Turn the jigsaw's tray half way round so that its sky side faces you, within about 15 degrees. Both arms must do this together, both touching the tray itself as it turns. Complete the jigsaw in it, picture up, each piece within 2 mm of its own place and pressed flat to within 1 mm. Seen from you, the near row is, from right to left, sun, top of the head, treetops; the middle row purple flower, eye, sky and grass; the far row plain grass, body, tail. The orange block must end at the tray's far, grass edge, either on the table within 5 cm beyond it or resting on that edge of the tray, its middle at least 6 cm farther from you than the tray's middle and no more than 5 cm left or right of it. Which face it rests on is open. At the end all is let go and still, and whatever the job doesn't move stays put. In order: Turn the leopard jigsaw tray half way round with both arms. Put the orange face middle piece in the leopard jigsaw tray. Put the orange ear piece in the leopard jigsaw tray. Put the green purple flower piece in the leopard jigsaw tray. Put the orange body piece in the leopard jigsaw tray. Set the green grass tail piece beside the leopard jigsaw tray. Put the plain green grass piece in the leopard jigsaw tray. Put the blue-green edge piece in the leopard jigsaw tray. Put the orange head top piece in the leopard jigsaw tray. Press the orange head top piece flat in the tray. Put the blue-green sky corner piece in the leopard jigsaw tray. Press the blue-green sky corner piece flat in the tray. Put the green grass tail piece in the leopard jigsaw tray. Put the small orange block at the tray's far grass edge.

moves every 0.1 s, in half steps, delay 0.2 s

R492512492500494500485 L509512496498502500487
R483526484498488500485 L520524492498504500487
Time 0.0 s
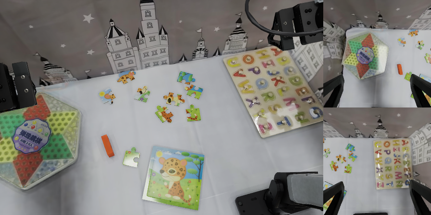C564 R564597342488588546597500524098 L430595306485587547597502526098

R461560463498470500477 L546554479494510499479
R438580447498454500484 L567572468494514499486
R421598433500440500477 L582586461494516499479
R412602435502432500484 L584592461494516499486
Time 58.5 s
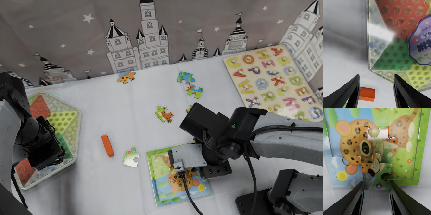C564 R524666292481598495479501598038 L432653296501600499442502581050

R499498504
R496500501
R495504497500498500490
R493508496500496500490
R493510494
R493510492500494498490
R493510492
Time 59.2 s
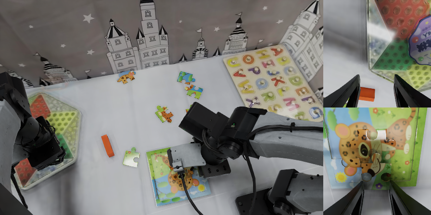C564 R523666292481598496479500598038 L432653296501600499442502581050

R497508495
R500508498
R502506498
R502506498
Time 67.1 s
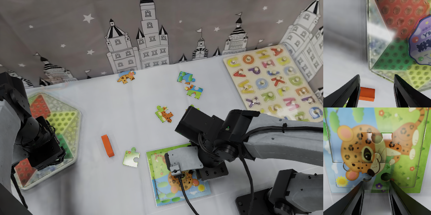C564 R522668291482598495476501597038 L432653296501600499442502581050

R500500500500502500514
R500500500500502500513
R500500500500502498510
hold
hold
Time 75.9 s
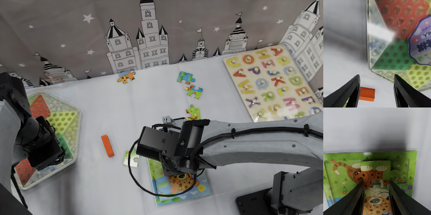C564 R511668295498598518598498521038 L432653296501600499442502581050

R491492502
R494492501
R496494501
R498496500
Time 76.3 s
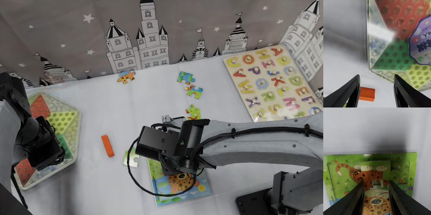C564 R510667296498598519598498521038 L432653296501600499442502581050

hold
hold
hold
R498504498
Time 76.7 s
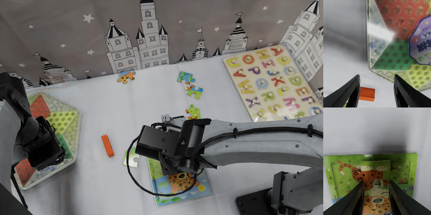C564 R510666296496598520598499521038 L432653296501600499442502581050

R495506497498502500490
R493508494
R491510494498504498490
R492514492
R493516492
R499516494
R501514496
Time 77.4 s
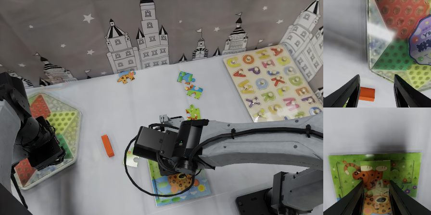C564 R508666296496598520598500520038 L432653296501600499442502581050

R500512498
R502512498
R502512498
R503512497
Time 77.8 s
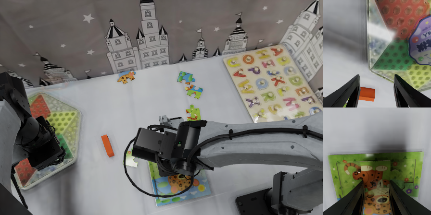C564 R508666295496598520598500520038 L432653296501600499442502581050

R502508498
R500504498
hold
hold
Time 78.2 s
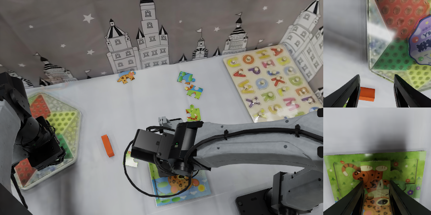C564 R508668295497598519598499519038 L432653296501600499442502581050

R506500499
R511502498
R506502499
R502502500
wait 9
R506500499
R511500498500500502490
R506500499
R502500500
R498496502
R498496502
R500496502
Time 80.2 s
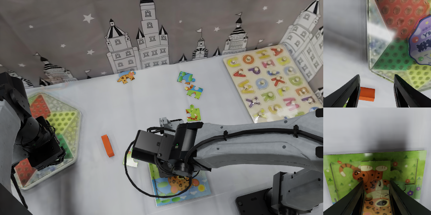C564 R508669295498598519598499519038 L432653296501600499442502581050

R500496502
R500496500
R500496500
hold
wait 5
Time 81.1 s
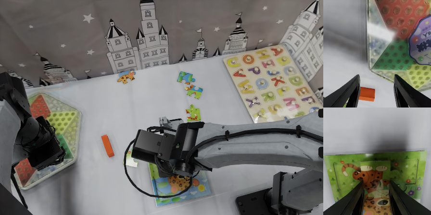C564 R508668295496598519598500519038 L432653296501600499442502581050

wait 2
R505500497
R507500495498500498490
R502500498
R496500501
R498500502
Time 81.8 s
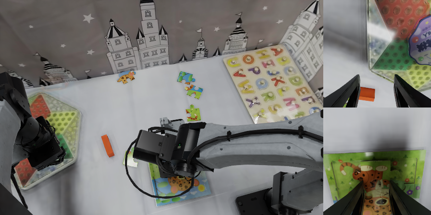C564 R509668295496598519598500519038 L432653296501600499442502581050

hold
hold
hold
hold
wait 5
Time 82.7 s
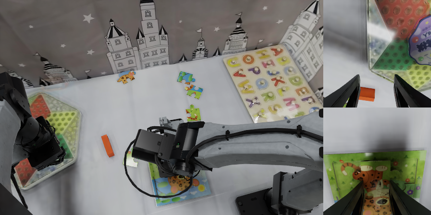C564 R508668295497598519598499519038 L432653296501600499442502581050

hold
R498500500500500500514
R498500500500500500513
R500500500500500500510
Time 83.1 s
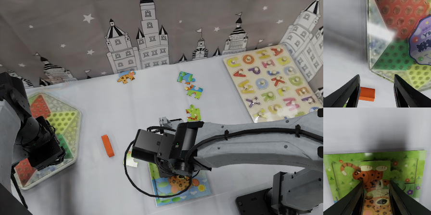C564 R508668295498598519598499519039 L432653296501600499442502581050

hold
hold
hold
hold
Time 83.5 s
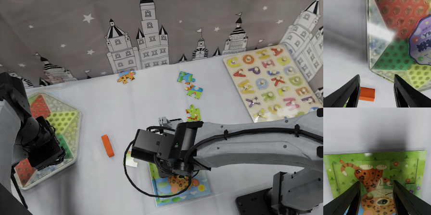C564 R508668295498598518598499519049 L432653296501600499442502581050

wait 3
R500480498 L514504501500508500500
R500462498 L528506502500514500500
R503448507502492500500 L567508503500532500500
R503440515502484502500 L597508505500548500500
R518456537502458502500 L620504506502558500500
R531476554500436500500 L625502507502562500500
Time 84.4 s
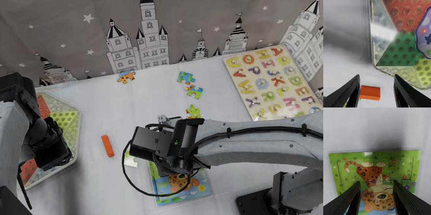C564 R508664295498598518598498521049 L439654296502600498450503586050

R540490568500412500500 L628518506502562500500
R542500571500394498500 L628536506502562500500
R535502571502382500500 L624552505502558500500
R529500572501374504500 L619558510502556500500
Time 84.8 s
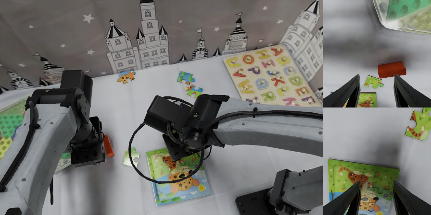C564 R514659305494598516590499544049 L460655296501600498485502599050

R527500572503370507505 L591554514502540500500
R523500571501370506505 L564546514504528501500
R515510571500372508500 L532530513504512499500
R511520570502374509500 L514518509
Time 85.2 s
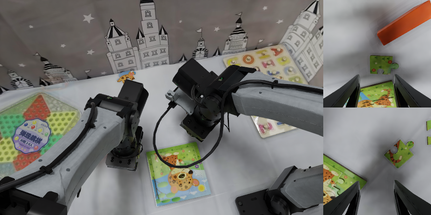C564 R523660319488599509557499582052 L478663296500600497516503599050

R508528549500396508500 L505512505
R504530529500418508500 L503510503
R491516512500446508500 L502510500
R485504503502466511500 L500510498
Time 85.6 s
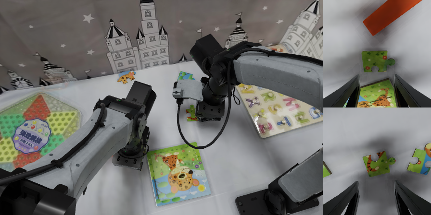C564 R528664330485599501511501599053 L481664297501600499519501598050

R483496502502480511500 L500510498
R483496502502490509500 L500506498
R485496503500494508500
R485496503501496506500
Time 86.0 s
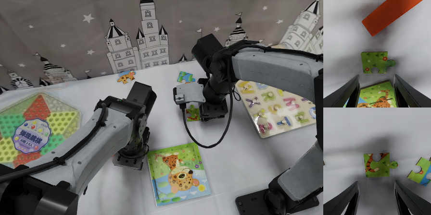C564 R528666331484599498493501600053 L481665297500600498519501598050

R487496501501498506500
R491498502
hold
hold
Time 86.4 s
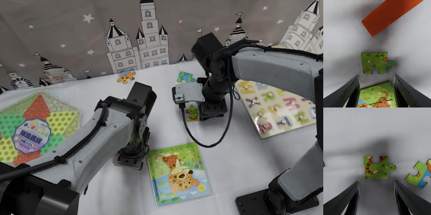C564 R526665331482598498491501600053 L481666297500600498519502598050

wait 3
R502510498
R500520498
R500528498
R504532493
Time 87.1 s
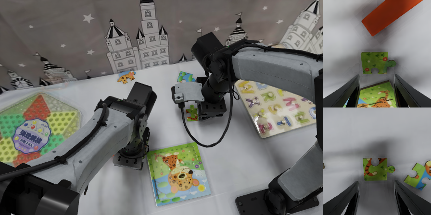C564 R526665332481598498491500600053 L481666297500600498519502598050

R506532489
R508528490
R506522491
R506520489
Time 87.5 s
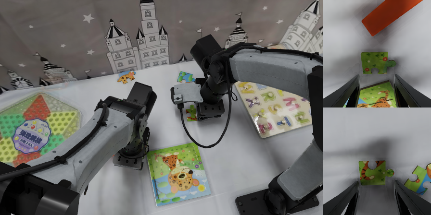C564 R525668333480598499491499600053 L481666297500600498519502598050

R507516487
R509516486495502497500
R509514486495502497500
R509514486495502497500
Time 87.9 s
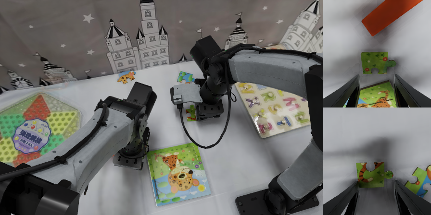C564 R525669333479598500491498600053 L481666297500600498519502598050

R509512488
R506508493
R502502498
hold
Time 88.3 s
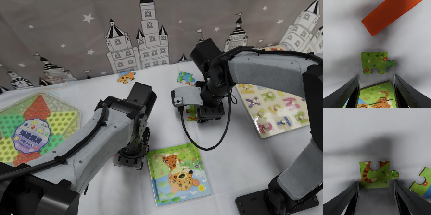C564 R526670332480598498491500600053 L481666297500600498519502598050

R502502498498500500472
R502502498498500500472
R502502498500500498485
R501500496498500498489
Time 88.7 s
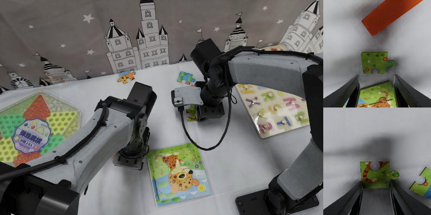C564 R526670332480598498491500600040 L481666297500600498519502598050

R501482496498500498489
R502464498498500498489
R505442495498508498490
R503420497502516500490
R506428483506542501490
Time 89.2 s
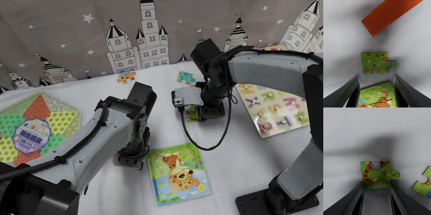C564 R526670331481598496491502600038 L481666297500600498519502598050

R509446469506566501490
R517472451502590498490
R521490443499608496490
R521490451503620497490
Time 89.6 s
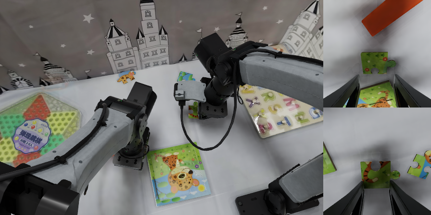C564 R527661327480598501511501599038 L481666297500600498519501598050

R519486461507626497490
R519484467509624498490
R519486471509618498490
R518498483508594500490
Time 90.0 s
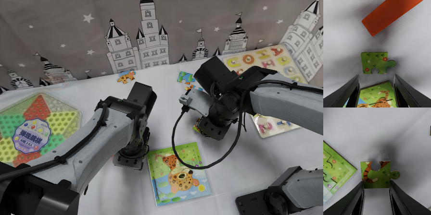C564 R530662315485599507559503581038 L481666297500600498519501598050

R516508493509570498490
R513516505509546498490
R506518511510526500490
R500508518512514501490
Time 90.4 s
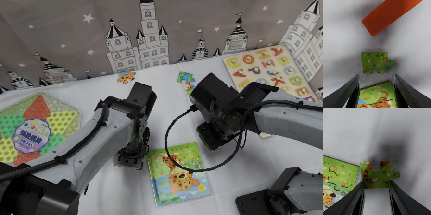C564 R532663310491599511586502550038 L481666297500600498519501598050

R498502518512508501490
R498494520512504501490
R498494518513504499490
R501494515511502498490
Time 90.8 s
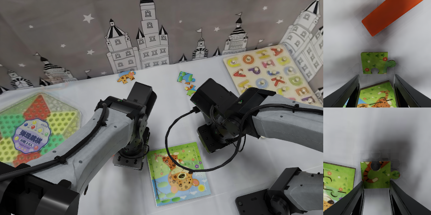C564 R533666310492599512590502543038 L481666297500600498519502598050

R501494515511502498490
R501494513509502498490
R500494508506500499490
R499494504
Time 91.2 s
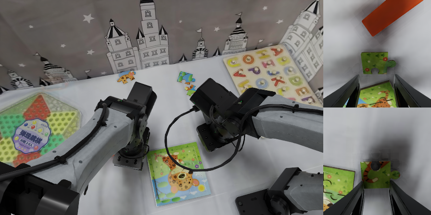C564 R533666311492599515591501542038 L481666297500600498519502598050

R500496502
R498496502
hold
hold
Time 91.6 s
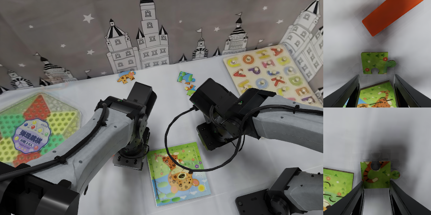C564 R533665312493598517591499542038 L481666297500600498519502598050

R500508500
R500516500
R500522500
R500524500
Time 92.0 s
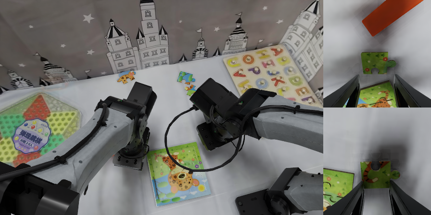C564 R533665312493598517591499542038 L481666297500600498519502598050

R498522500
R498520500
R498514500
R498510500
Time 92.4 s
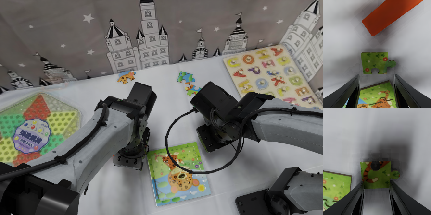C564 R533668312492598518591500542038 L481666297500600498519502598050

R500508500
R500508498
R500506498497500497518
R500504498498500500518
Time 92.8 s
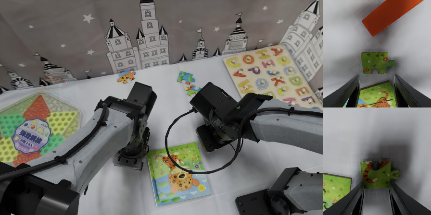C564 R533669312492598518591500542038 L481666297500600498519502598050

R500502498498500500513
hold
hold
hold
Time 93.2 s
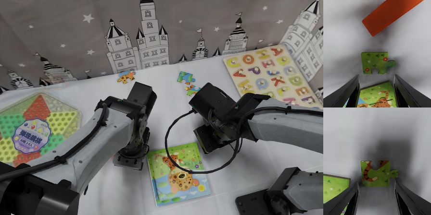C564 R533670312493598517591499542054 L481666297500600498519502598050

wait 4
R500480500
R500460500
R495440513500508500500 L500508498502500511500
R488424528500516502500 L503516497505500524500
R481442559494542501500 L503522495507500532500
R482470580486564497500 L499522496508496537500
R481494602479586495500 L493514503508492526500
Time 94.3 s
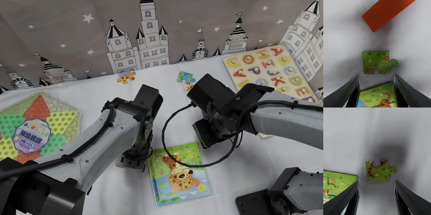C564 R531662314493598517592500539054 L482667296494600498522503598050

R479500612476598497500 L490508508509492516500
R474504615479602502500 L490504510509492506500
R474514609481602504500 L492506510507494504500
R486524575481582504500 L496508507506496501500
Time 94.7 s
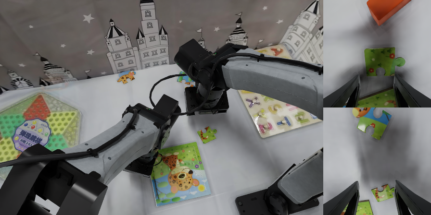C564 R526661332500600509600500501054 L483669295481598500522504597050

R492528545483564502500 L497508505
R501516515487540501500 L497506505
R502502502494524501500 L497506505
R504494501496514499500 L497506505
